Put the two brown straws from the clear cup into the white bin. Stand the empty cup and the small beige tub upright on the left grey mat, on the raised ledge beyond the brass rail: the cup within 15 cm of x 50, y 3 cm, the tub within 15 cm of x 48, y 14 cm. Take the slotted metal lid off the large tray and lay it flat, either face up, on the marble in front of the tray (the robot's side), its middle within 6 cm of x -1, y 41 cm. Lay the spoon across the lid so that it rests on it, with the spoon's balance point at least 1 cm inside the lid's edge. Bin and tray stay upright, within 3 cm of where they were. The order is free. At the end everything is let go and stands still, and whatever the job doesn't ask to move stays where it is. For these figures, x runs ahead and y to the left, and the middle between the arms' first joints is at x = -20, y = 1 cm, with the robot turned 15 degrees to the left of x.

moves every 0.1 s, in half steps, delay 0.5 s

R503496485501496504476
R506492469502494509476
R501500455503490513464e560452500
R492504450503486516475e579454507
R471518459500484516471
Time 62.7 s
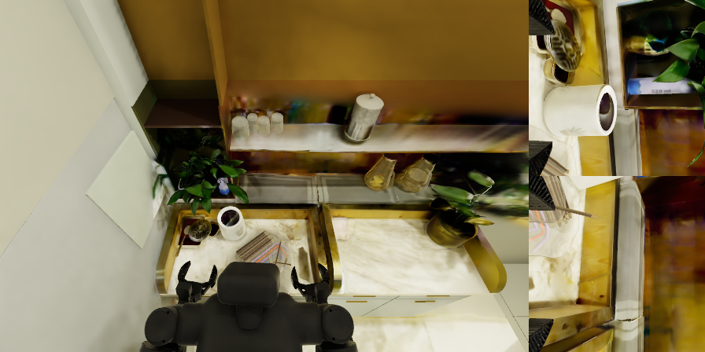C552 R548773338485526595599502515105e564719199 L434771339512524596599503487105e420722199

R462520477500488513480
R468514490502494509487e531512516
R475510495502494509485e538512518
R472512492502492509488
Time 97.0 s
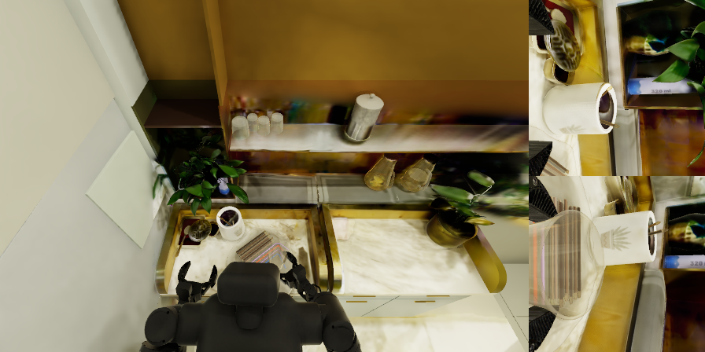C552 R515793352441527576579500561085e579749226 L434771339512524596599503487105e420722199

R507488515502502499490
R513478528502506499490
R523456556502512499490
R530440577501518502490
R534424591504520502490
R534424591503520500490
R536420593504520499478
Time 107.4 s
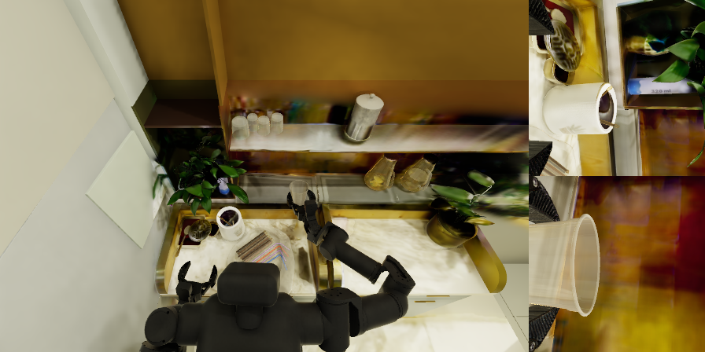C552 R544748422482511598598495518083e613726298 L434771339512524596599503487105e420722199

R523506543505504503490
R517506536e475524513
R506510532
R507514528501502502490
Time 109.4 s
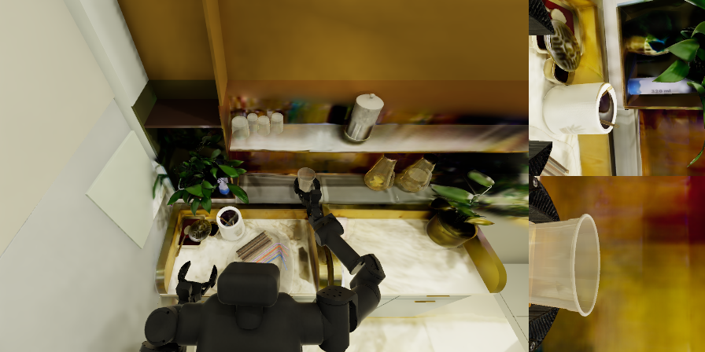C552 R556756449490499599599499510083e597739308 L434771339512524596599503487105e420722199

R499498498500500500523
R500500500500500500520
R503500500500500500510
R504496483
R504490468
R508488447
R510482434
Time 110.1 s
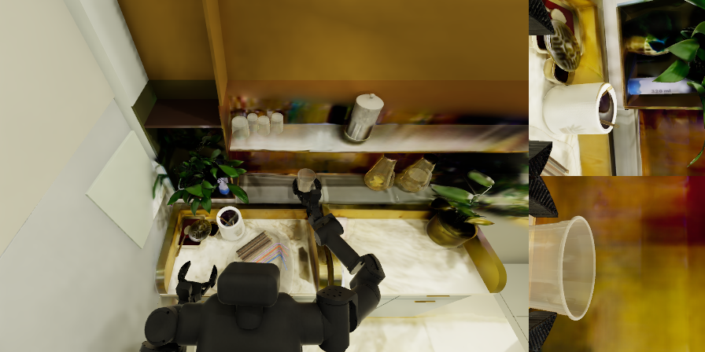C552 R555756448490499599599500510103e597739308 L434771339512524596599503487105e420722199

R508484441
R512478443
R517474439
R519472445
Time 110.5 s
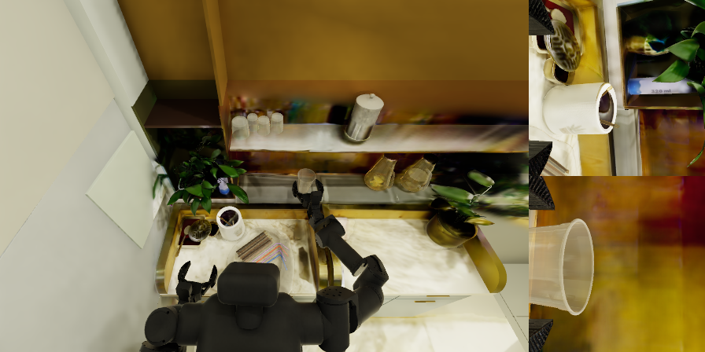C552 R556754443490499599599499510106e601737305 L434771339512524596599503487105e420722199

R513476450
R512480456e526476465
R512482464e520480471
R511488470
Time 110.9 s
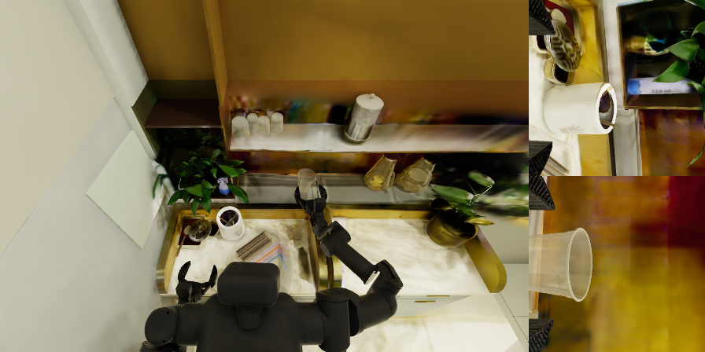C552 R559749431490499599599499510106e610732297 L434771339512524596599503487105e420722199

R509488477
R506492485
R504494486
R504494486
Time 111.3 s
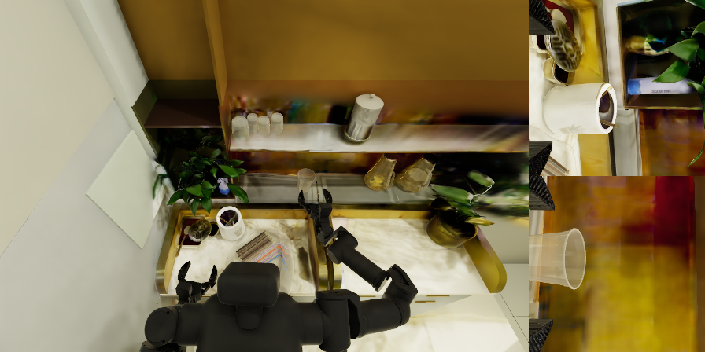C552 R562744421489499599599499511106e616726290 L434771339512524596599503487105e420722199

R507494486
R507492486
R505492488
R504494489
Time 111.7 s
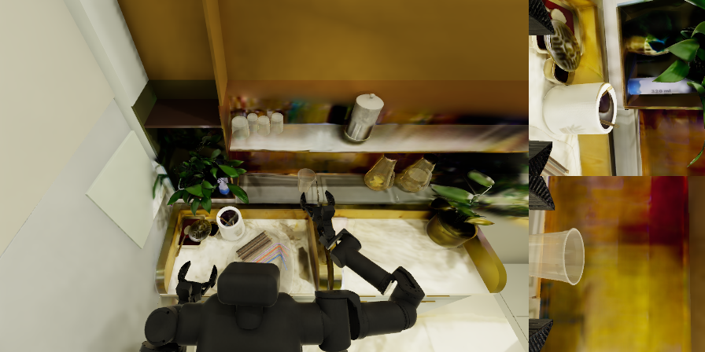C552 R563743418489499599599499511106e618723287 L434771339512524596599503487105e420722199

R503498495
hold
hold
hold
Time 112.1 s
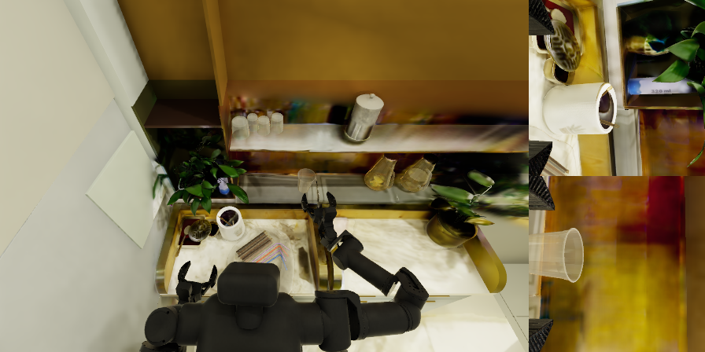C552 R564741415489499599599499511106e619720286 L434771339512524596599503487105e420722199

L498504504501498494494
L499506508500496487494
L500512516502492475488e466522518
L497518521504490468490e458530525
L501524523503490466487
L496520524502488465491
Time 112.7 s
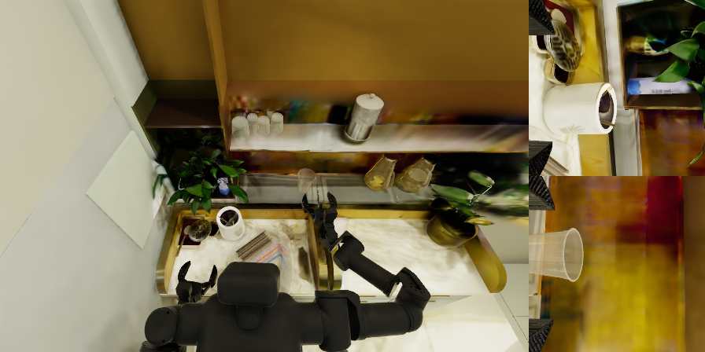C552 R564741415489499599599499511106e620719285 L434771339512524596599500488104e418723200

L498518525503488463488e489538525
L498518525505488465492e482536528
L499522524503488463488
L498520525503488463491
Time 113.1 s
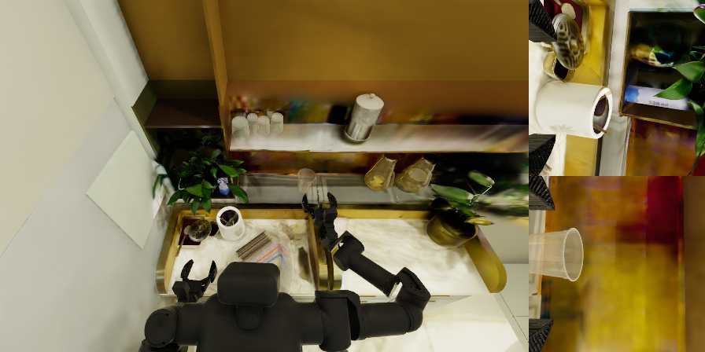C552 R564741415489499599599500511106e620719285 L433775343509520598597477495090e415729204

L498518525503488463488e499536527
L496518524503488463491e490534529
L499522524505488465488
L501520526505488465492
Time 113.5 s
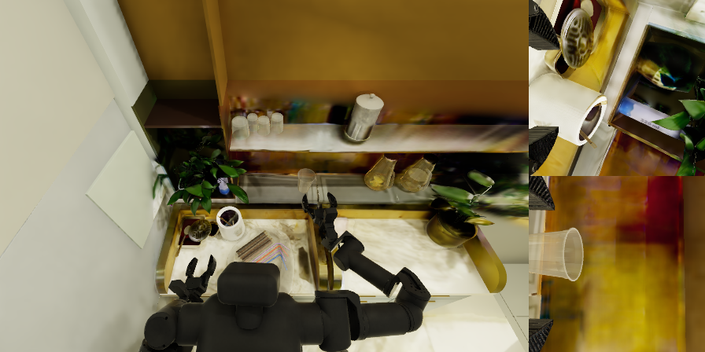C552 R564741415489499599599499511106e620719285 L432779348505516599588452503078e415736208

L499520524503488463488e502532527
L498518525503488463491e492528530
L501520526502490465488
L501518526505488465491
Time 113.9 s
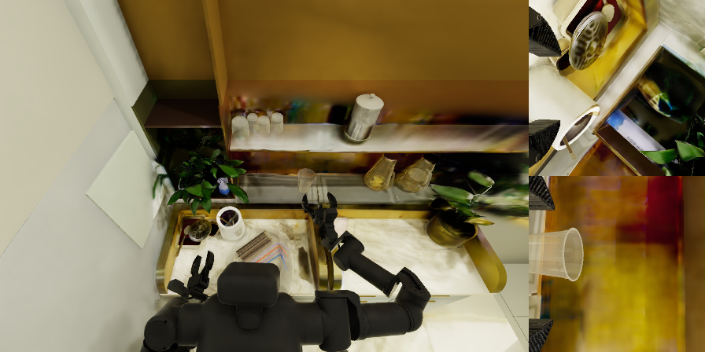C552 R564741415489499599599500511106e620719285 L431783352500513599574433509067e417742212

L498518525505488465488
L496520524503488463491e494526531
L496518524503488463488e484524534
L504516523503490469492
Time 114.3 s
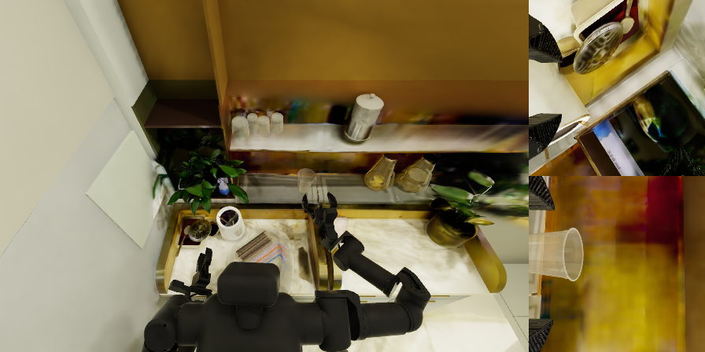C552 R564741415489499599599500511106e620719285 L431788357494512599549414514052e419749218

L503508516503494479495
L499506514503494482493e490512519
L497510513502494483494e482510523
L502508514503496485495
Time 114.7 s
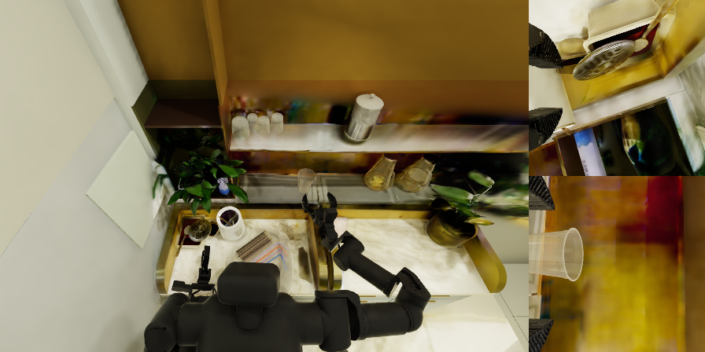C552 R564741415489499599599500511106e620719285 L430792362488513598523404515039e421753222

L502508512503496485500
L499506511502494483500
L499506511500494484500e490508519
L499502508501496492500e483506517
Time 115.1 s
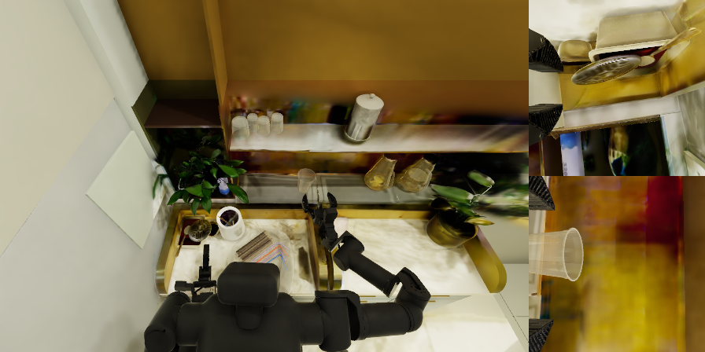C552 R564741415489499599599500511106e620719285 L429794364485513598509401514032e421756226

L504496505
hold
hold
hold
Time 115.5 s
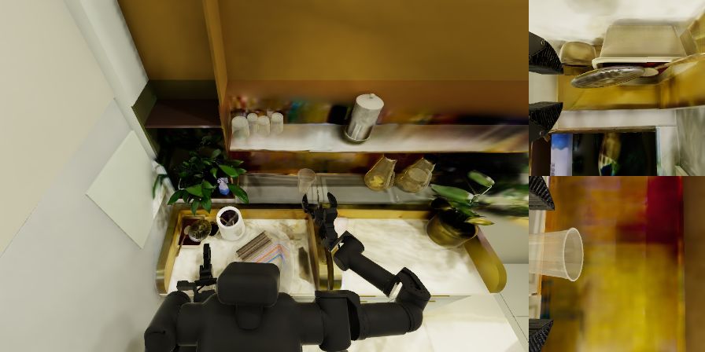C552 R564741415489499599599500511106e620719285 L429796366483515597498401514031e420757228

L496506514506500495500
L495514528511500488500
L490524547514498483500
L488528560519498479500e497530562
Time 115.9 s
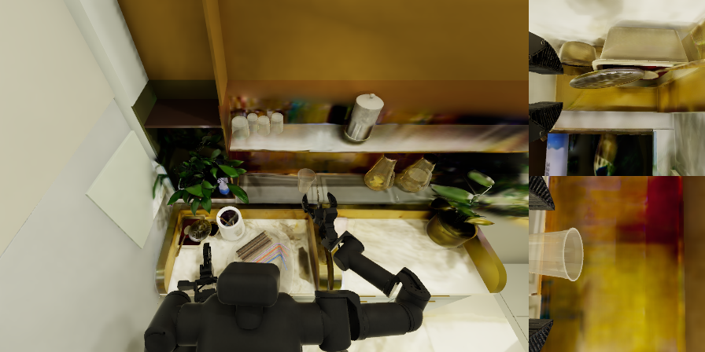C552 R564741415489499599599500511106e620719285 L429796366483514597497401514031e419758230

L486518564514498486500e487526566
L489508561506500495500
L496500548
L495500535
L497500518500500500470
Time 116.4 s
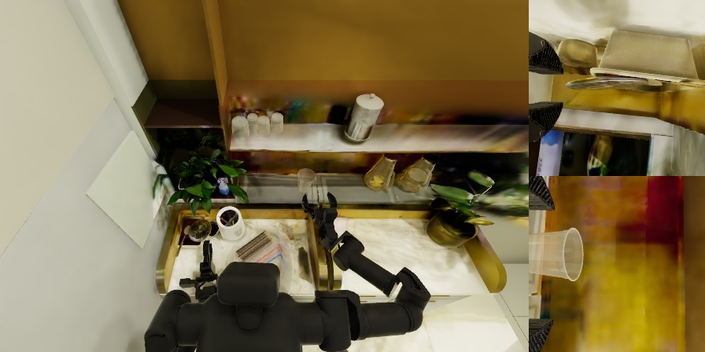C552 R564741415489499599599500511106e620719285 L427801376483505598484401502031e419762238

L501500507500500500470e483500511
L501502502500500500479e479498510
L501498502500502500494
L503496500500502500494
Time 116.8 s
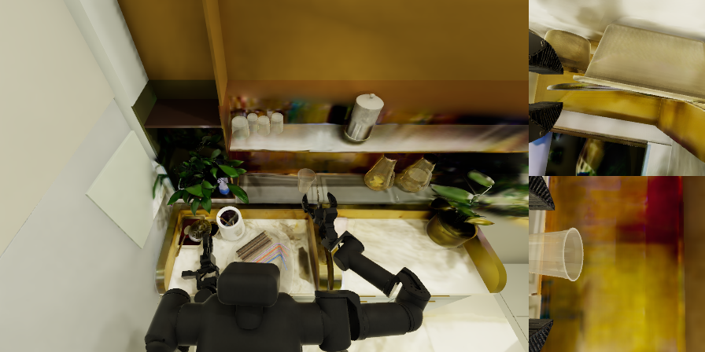C552 R564741415489499599599500511106e620719285 L426801384483503598482402500026e418765246

L503496500500500500494
L500492500
L499484498
L498470488
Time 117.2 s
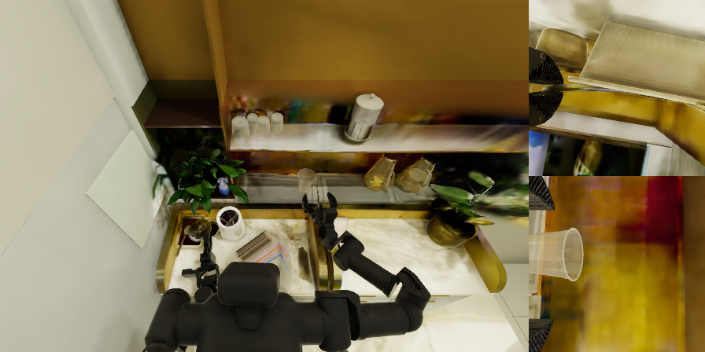C552 R564741415489499599599500511106e620719285 L426802385483504598482402501008e416765248

L496462480e475486479
L496460470e474482472
L499464464
L501482476
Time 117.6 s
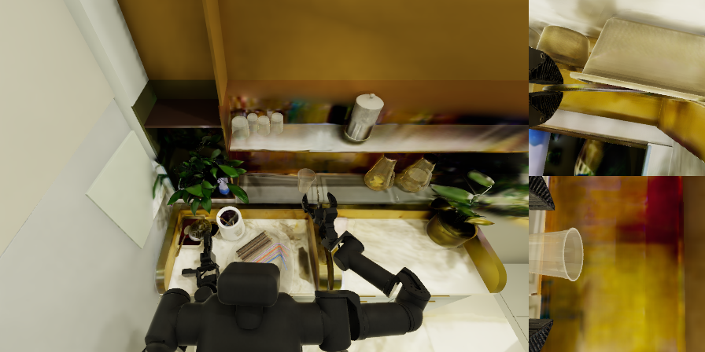C552 R564741415489499599599500511106e620719285 L426800385483504598482402501008e415764247

L498494491
hold
hold
hold
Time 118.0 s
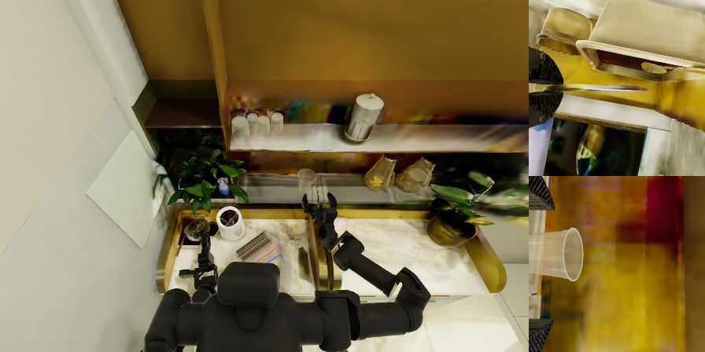C552 R564741415489499599599500511106e620719285 L426792380483504598482402500008e413762243

hold
hold
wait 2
L502502483
L501504467498500501494
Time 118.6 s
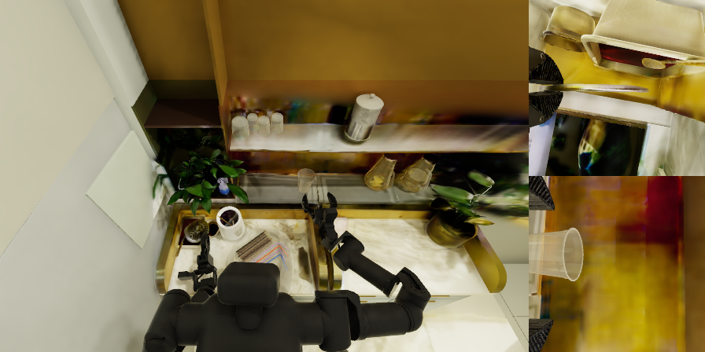C552 R564741415489499599599500511106e620719285 L425791379483504598482402501008e412761240

L501508445495498504494
L502506431497496505494
L505508431
L504510434497498503494
L503510429495498504494
L504510427495498504494
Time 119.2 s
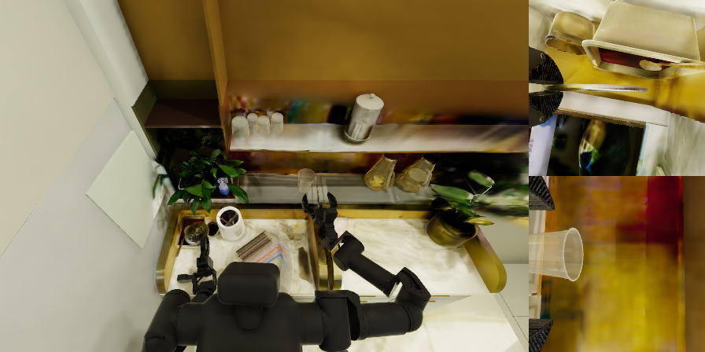C552 R564741415489499599599500511106e620719285 L425792373482505598484401502008e411759236

L504512427494498502494e512464449
L504516427494498502494e513464450
L500516432494498502494
L501534442491498502494
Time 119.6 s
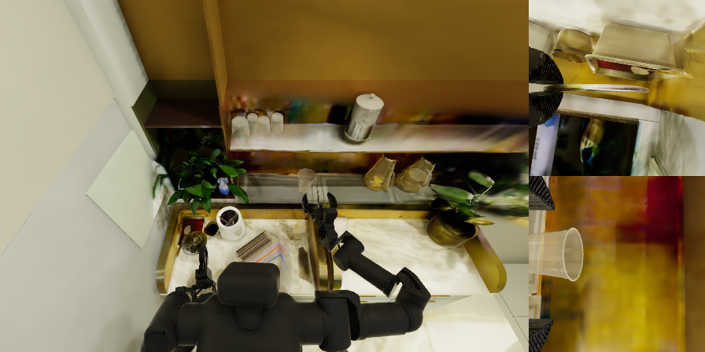C552 R564741415489499599599500511106e620719285 L425793357480506598487401503008e412752226

L501544452489498499494
L502548459489500499494
L502528475
L503526485496500498494
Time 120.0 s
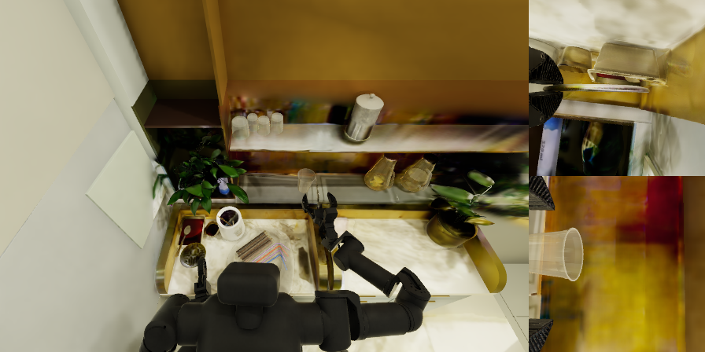C552 R564741415489499599599500511106e620719285 L426797343479510597488401507008e413746218

L502528490
L502528490
L503522495499500498494
L503518497
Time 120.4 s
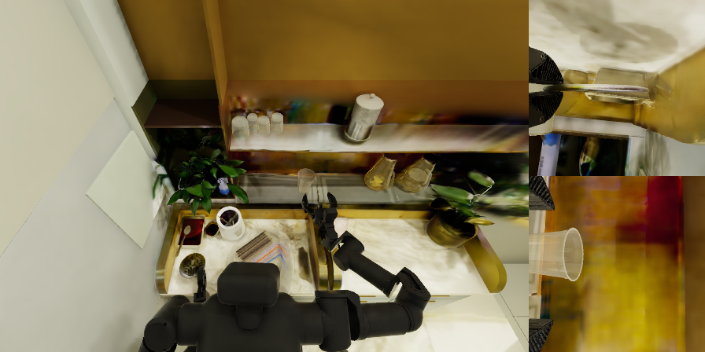C552 R564741415489499599599500511106e620719285 L426803337478515596488402513008e413744215

L502514499
L502514499500500500494
L502508499
L503508500
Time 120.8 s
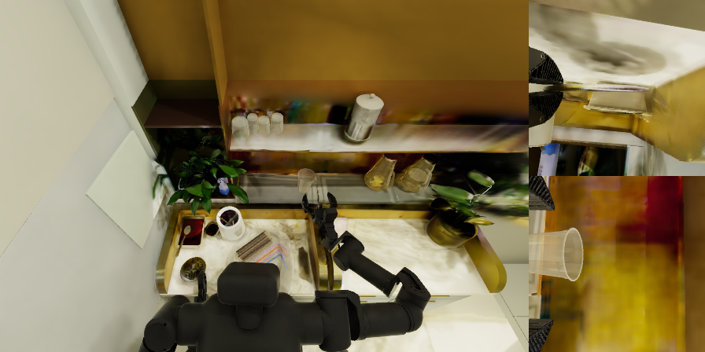C552 R564741415489499599599500511106e620719285 L426809334478517596487402515008e414744215

L503512500
L503510500
hold
Le491502505
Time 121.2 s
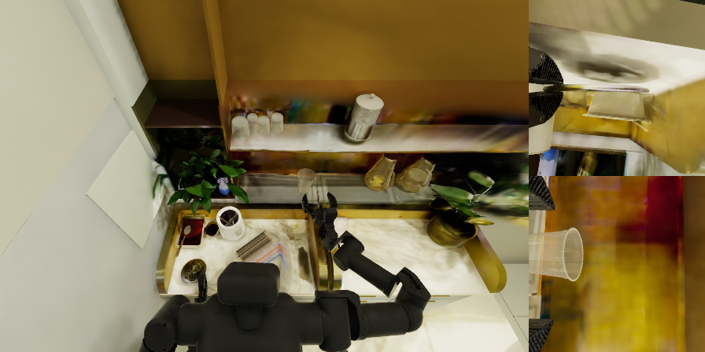C552 R564741415489499599599500511106e620719285 L426812334478518596488402515008e414745216

Le491502505
hold
hold
hold
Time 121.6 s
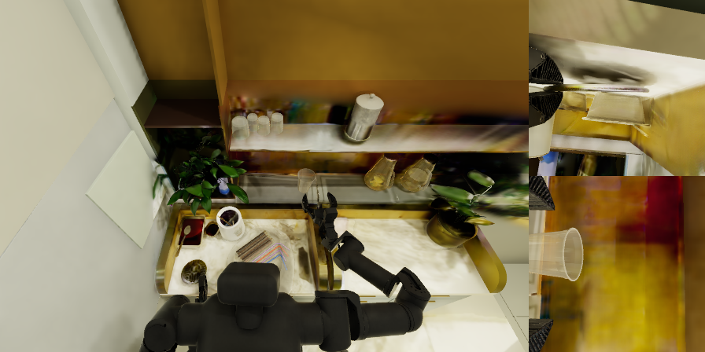C552 R564741415489499599599500511106e620719285 L426813334478518596487402515008e414746216

L498502501483500496514
L498506504467500491508
L500504503461500491513
L498504501461500491509
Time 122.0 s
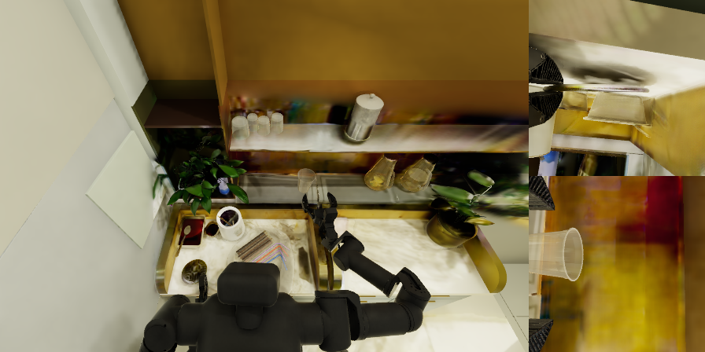C552 R564741415489499599599500511106e620719285 L426813334478518596487402515008e413745217

L501502502464500491513
L503500500464500491510
L512500495463500490510
L519500489463500490506
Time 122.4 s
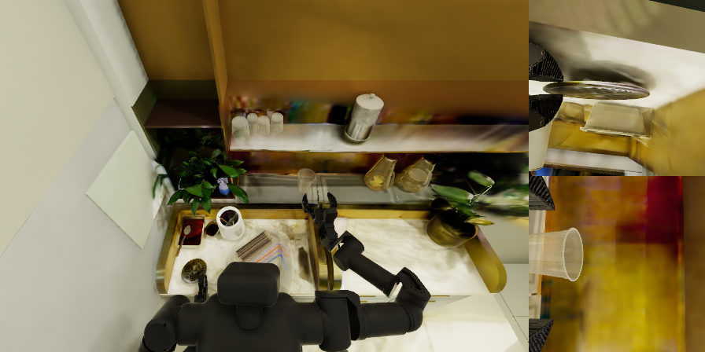C552 R564741415489499599599500511106e620719285 L426814335479537591483407534016e410744217

L534496475479500494500e515506496
L544490463e531492472
L536474462514500501500
L517450480531500506500
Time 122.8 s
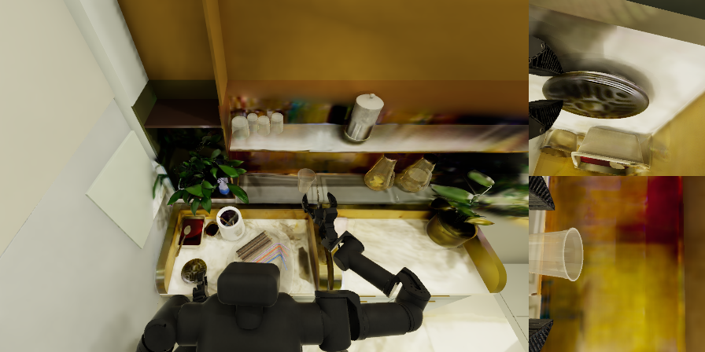C552 R564741415489499599599500511106e620719285 L426815334482562577478422558028e407744219

L505440491532500507500
L499436496532502507500
L499462498518502503500
L501496494e504490492
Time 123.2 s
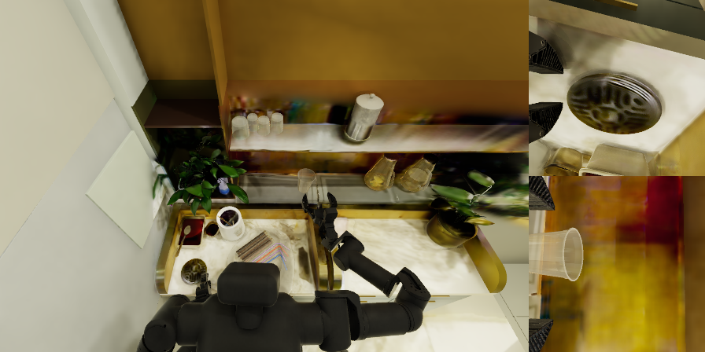C552 R564741415489499599599500511106e620719285 L432811330483564575477424560031e408743217

Le508498494
hold
hold
hold
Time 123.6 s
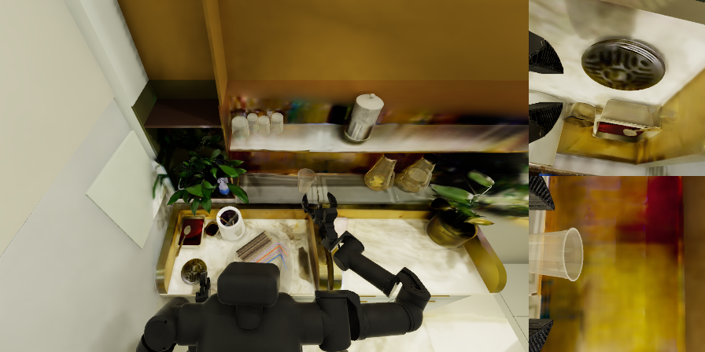C552 R564741415489499599599500511106e620719285 L432799329481546587481412543032e409738212

L484504508504496505500e508512504
L444510539511486517500e521540522
L394510573523472530500e534574550
L362500594531464537500e542592575
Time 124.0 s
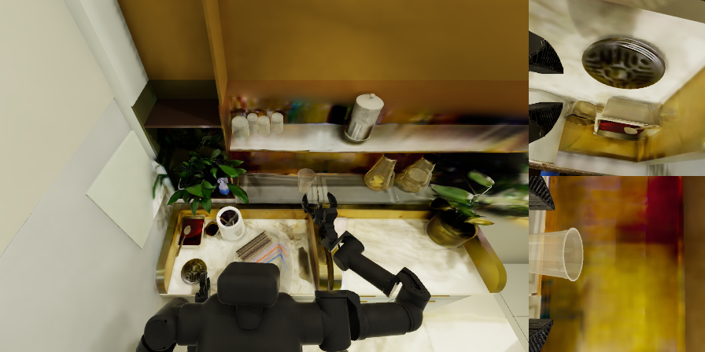C552 R564741415489499599599500511106e620719285 L432799330480546587481411542032e411740213

L361494593528462537500e542588585
L381486576523466530500e538574583
L425486550515478518500e525546558
L468492521506490508500e511518525
L491498505
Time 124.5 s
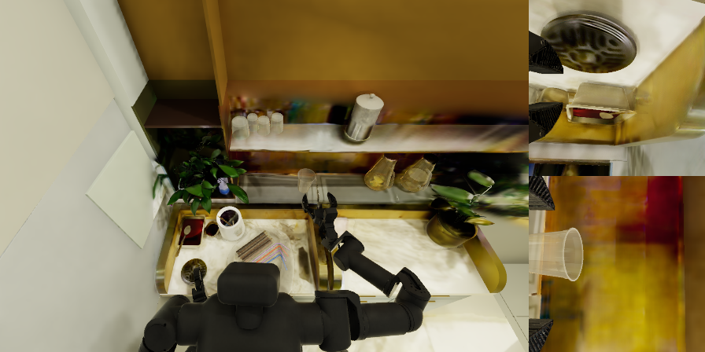C552 R564741415489499599599500511106e620719285 L411801343456526586494404526032e416749221

hold
hold
hold
L490508516
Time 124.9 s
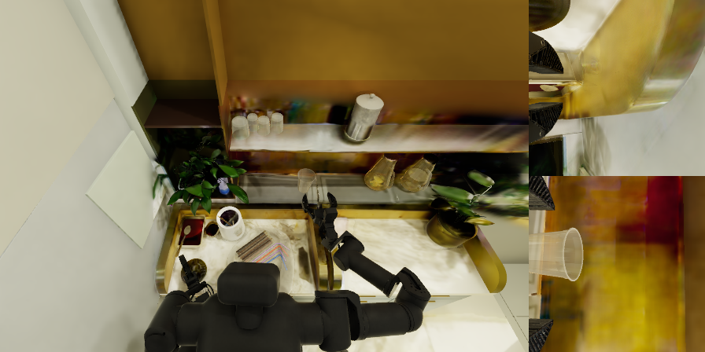C552 R564741415489499599599500511106e620719285 L398799351442513581502401517032e420759231

L477516532
L466514547
L463510549e468512545
L476504533e470508536
L485498526
L488502523
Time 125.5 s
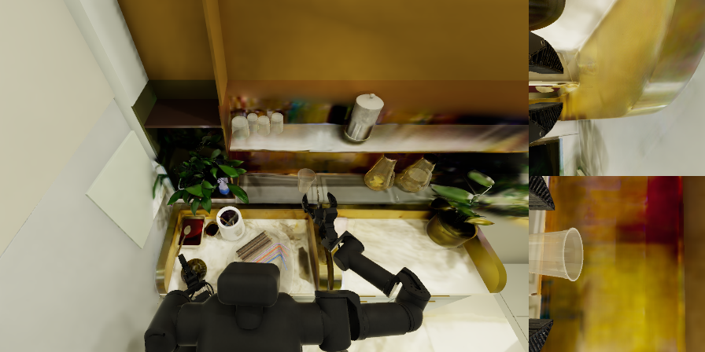C552 R564741415489499599599500511106e620719285 L396801354442513580502402517032e420760234

L490500516500500500469
L495498507500500500469
L498500501500500500478
hold
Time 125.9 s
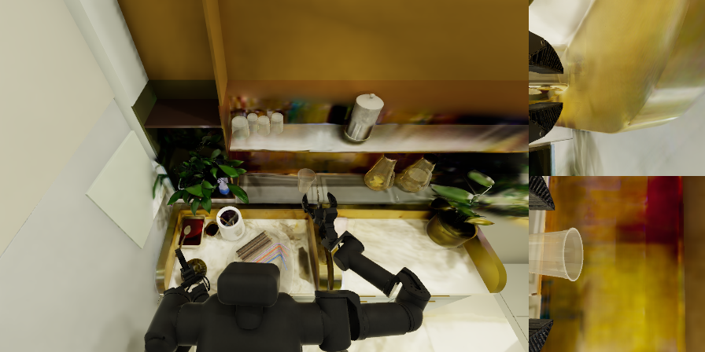C552 R564741415489499599599500511106e620719285 L390803361442513580502401517032e416762240

Le485498504
Le485498504
L503488500
L502478499
